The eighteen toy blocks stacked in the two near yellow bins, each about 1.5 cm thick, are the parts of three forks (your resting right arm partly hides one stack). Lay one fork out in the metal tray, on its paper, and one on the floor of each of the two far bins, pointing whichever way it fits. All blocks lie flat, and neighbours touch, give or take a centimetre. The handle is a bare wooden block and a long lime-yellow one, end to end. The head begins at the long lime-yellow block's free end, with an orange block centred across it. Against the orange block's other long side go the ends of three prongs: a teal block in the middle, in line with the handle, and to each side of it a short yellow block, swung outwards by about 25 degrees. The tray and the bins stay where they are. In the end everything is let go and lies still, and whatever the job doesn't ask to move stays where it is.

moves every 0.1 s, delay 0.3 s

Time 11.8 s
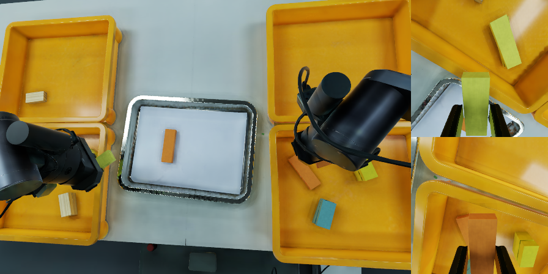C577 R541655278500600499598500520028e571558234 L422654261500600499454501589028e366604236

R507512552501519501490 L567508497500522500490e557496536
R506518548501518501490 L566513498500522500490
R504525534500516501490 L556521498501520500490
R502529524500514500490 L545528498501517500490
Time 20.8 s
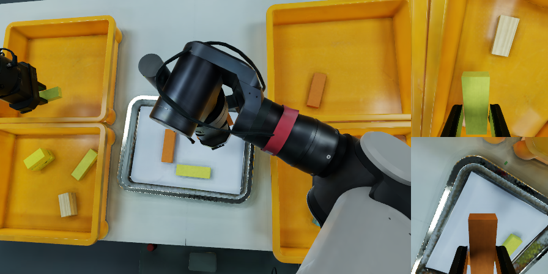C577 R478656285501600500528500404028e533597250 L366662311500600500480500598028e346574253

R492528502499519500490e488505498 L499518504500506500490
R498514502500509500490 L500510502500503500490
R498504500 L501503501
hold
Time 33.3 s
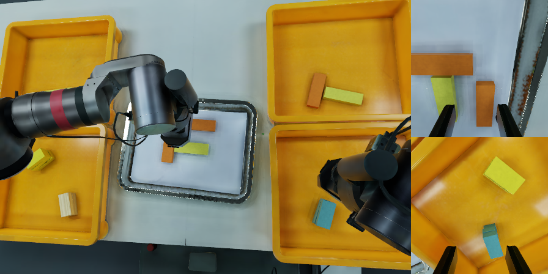C577 R547654243500600501586500449053e576539217 L462668288500600500510500599046e402589269

R498514493500494500500 L502500501
R500504499 Le501495503
Le500495503
hold
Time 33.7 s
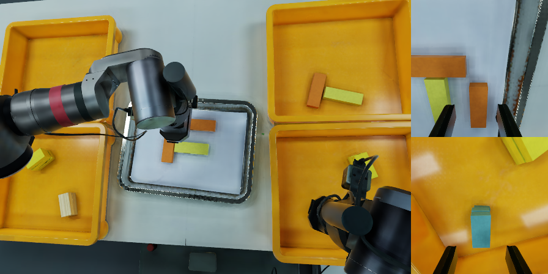C577 R544662233500600500595500468053e576544212 L462668289500600499510501599046e402588269

hold
hold
hold
R500505500 L500505500
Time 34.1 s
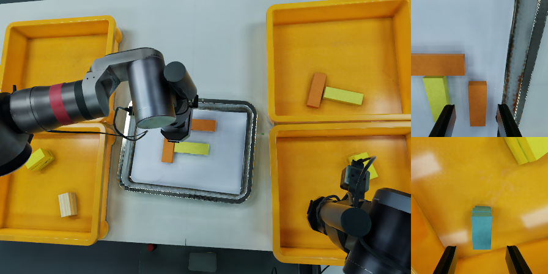C577 R544662233500600500595500468053e576546211 L462668289500600500510500599046e403588270

R500509500 L501509500
R499513500 L502513499
R499515500 L502516499
R499513501 L502514499
R500511501 L502512499
R500508501500499500491 L502509499
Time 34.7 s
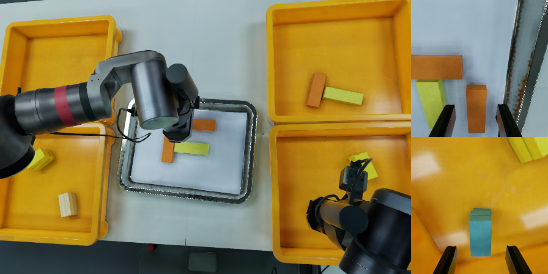C577 R544667233500600500595500468053e576551209 L462674290500600500510500600046e405589268

R499505500500499500491 L501506499
R499502501500500500460 L501503498500501500460
R500501501500500500460 L501502498500501500460
R500501501500500500468 L501501499500501500467
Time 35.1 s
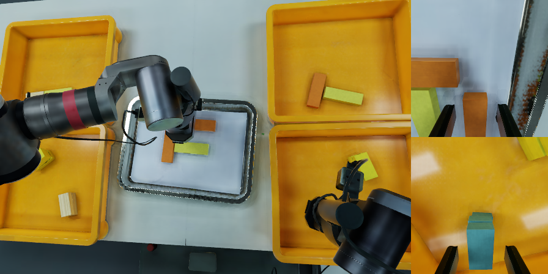C577 R544670233500600500595500469046e576554208 L463676290500600500510500600046e406590267

R499501500500500500472 L501500499500501500472
R499500500500500500472 L501500499500501500472
R499500500500500500472 L501500499500501500472
R500496500 L501495499
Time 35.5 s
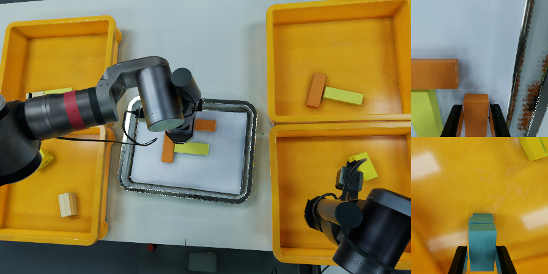C577 R544670233500600500595500468029e576555208 L463677290500600500510500599028e406590267

R500491500 L501489499
R494482502500505500490 L495477503500506500490
R487476503500510501490 L490469506500511500490
R473477508500514501490 L473466513501516500490
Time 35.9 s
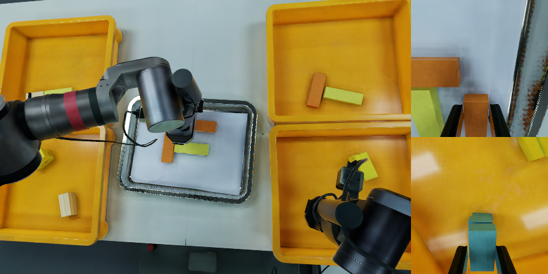C577 R545668233501600500595500468029e576553208 L463675289500600500511500599028e404589268

R462481511500518500490 L459467517501520500490
R447486517501521501490 L444475524501522500490
R442489519501523501490 L441481525500523500490
R437493520501524502490 L437488526500523500490
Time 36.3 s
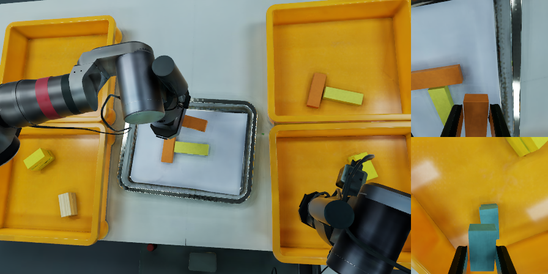C577 R536660235501600499586499448029e575556209 L453662293500600500534500594028e393583272

R437496521501523502490e460580507 L438492525500523500490e456488492
R437498521501523502490e451574515 L436496525500523500490e460491488
R438500520501524502490 L436499523500522500490
R439502520501524501490 L435499525501522500490
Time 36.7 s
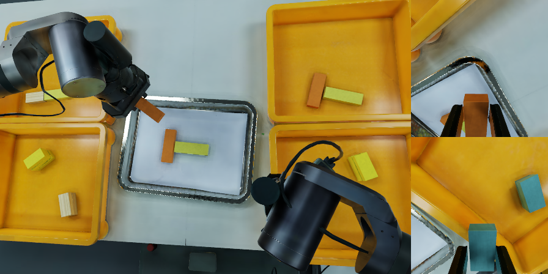C577 R513657243502600499562498422029e565581210 L429657304500600500566500575028e375576273

R439504519501524501490 L436500524500522500490
R440508518500523501490e445528529 L436505524500522501490
R442511517500522501490e450518530 L437509524500522501490
R454516516501519500490 L447519519500519500490
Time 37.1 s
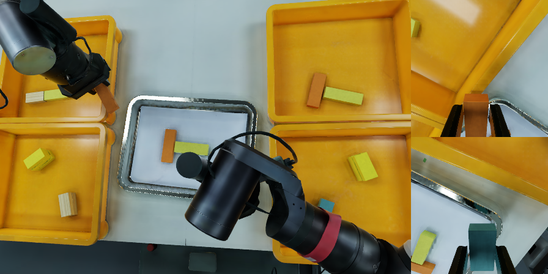C577 R486659252500600500524500403029e541605219 L400657316500600500591500542028e362572269

R462520511500517500490 L458527516500517500490e507516497
R476522506500514500490 L478530507500513500490e513520499
R486521504500510500490e492500507 L491528502500509499490
R496513501500505500490e501498508 L498516500500505500490
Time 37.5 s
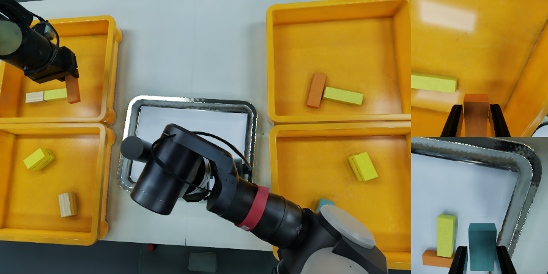C577 R470665257500600500498500400029e526611225 L381664323499600500599501515028e360572268

R499503502 L499505500
hold
hold
hold
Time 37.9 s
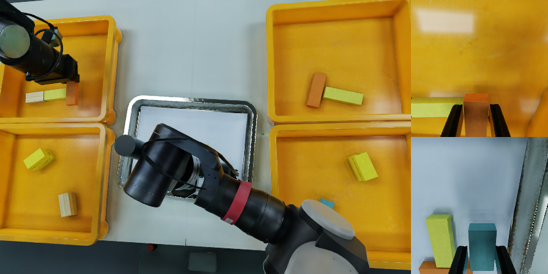C577 R467670258500600500489500401029e522612227 L379671324500600500600500507028e364577268

hold
R500503501 L502503502500499500490
R500506501 L504507503500498500490
R501510500 L504510502
R501512499e505497507 L501511501
R501510498e505496509 L499510500
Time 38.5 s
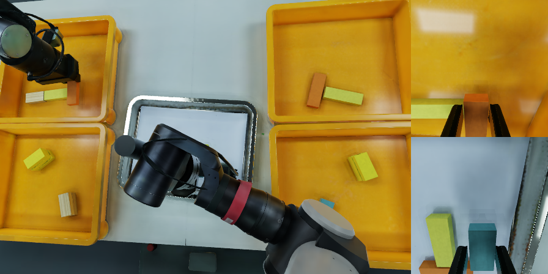C577 R466672259500600501489501401029e523612227 L380673324500600500600500509028e366578268

R502507501 L498508499
R501505500 L498505499
R501503499 L497504498
R501502500499500500514 L499502499500500499514
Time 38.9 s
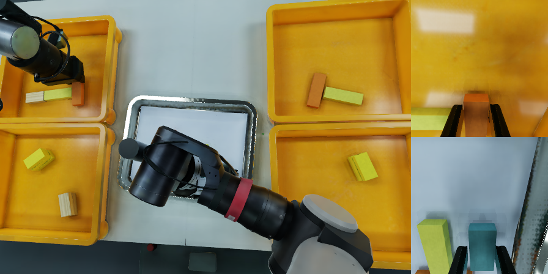C577 R466675259500600500489500401029e524611228 L379676325499600501600501509028e368580269

R501502500499500500508e503497508 L499501499499500499507
R501501500500500500506e503497508 L500501499499500500505
hold
hold
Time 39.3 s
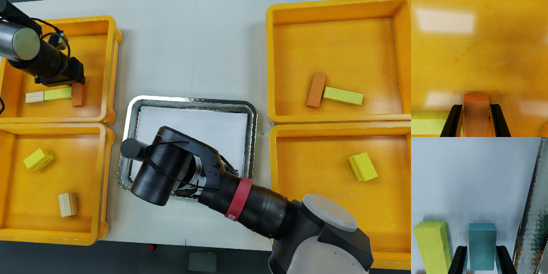C577 R466676258499600499489499401037e524611229 L378677324500600500600500509036e369581269

hold
hold
R500495500 L500494500
R500490500 L500489500
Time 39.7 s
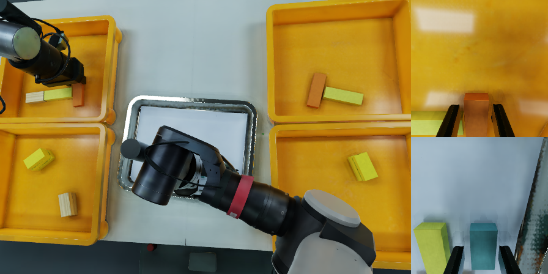C577 R466676259500600500489500401036e525610230 L379677324500600500600500509035e368580269

R502481500500496500500 L498479498
R505474500500492500500 L499471495501499500500
R518472497501487500518e525486516 L499470479501498500519
R531473493501482500518e539479515 L499472464500498500519
R547479488501478499511 L499479448499499500511
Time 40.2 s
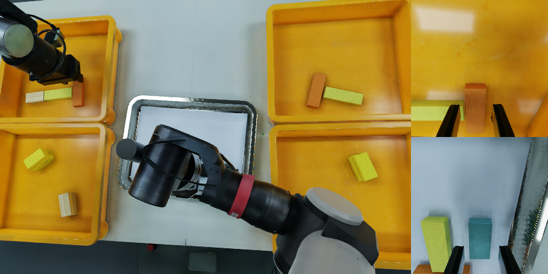C577 R468668257499600499497499400040e531607233 L379667322500600501599500511038e359575265

R553484485501476500500 L500484440499498500500
R558491481500475499500 L500491435499498500500
R558493481500475499500 L500495435500498500500e471487465
R559496481499475499500 L501498434e476489466
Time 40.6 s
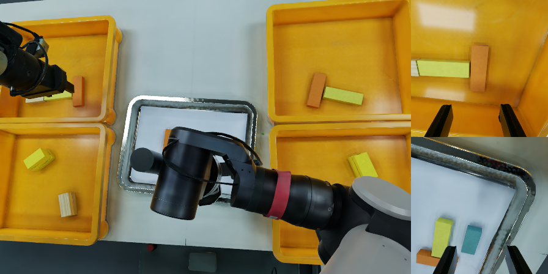C577 R484660253499600501526501403053e545598233 L379659305500600500599500514053e346567257

R560498480499476499500 L501500434499498500500
R561500480500476499500 L501500434499497500500
R561500480499475499500 L501501433499497500500
R560502480499476498500 L501503433
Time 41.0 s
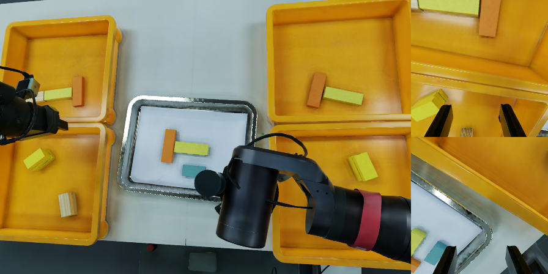C577 R507658246499600501560501420053e566577227 L379658279500600501598500518053e335561244

R560505480500477498500 L502505433499498499500
R553509482499479499500 L502509440498497499500
R547511484499482498500 L501511447
R532514490500487499500 L501515464499499500500e498514480
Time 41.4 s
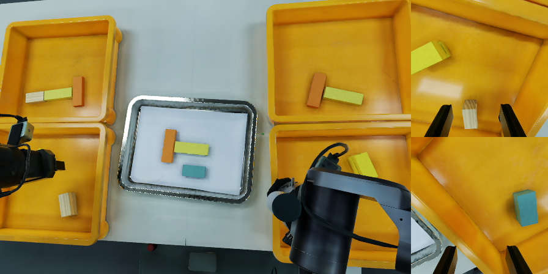C577 R532659237499600501587501451053e575552221 L379659250500600501597500522053e330557234

R521517492499490499500 L502518474e500518483
R509511497500495500500 L500511488
R503503499 L500504495
hold
